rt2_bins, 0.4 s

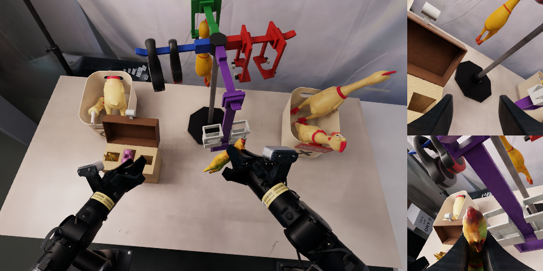R 276 -56 385, 77 56 -31, 31 -76 -57, 11. L 264 206 264, 88 -29 -37, -2 -80 60, 45. Camera 53 10 902, 44 2 -90, 9 -100 2

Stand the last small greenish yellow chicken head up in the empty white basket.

0 142 143 141 75 105 122 255 136 157 116 175 147 133 136
